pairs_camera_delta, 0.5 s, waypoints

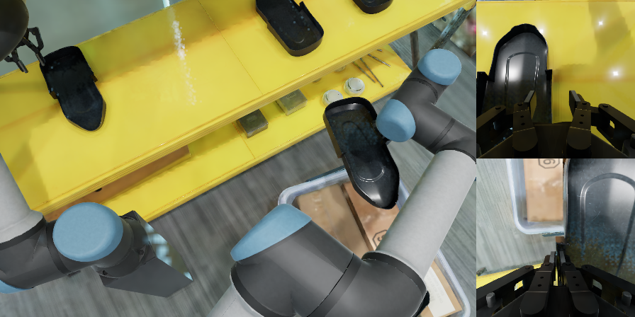R 394 -72 982, 0 38 93, -95 28 -11, 4. L -609 -280 1084, 32 81 49, -87 45 -18, 43. Camera 1004, 0 -38 -92

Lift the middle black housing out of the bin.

R: position x=-1 y=+0 z=+2 rotation rx=-0.1 ry=+0.0 rz=+0.1 grip=-4 | L: position x=+23 y=-12 z=+5 rotation rx=+0.4 ry=-0.3 rz=+0.3 grip=+1
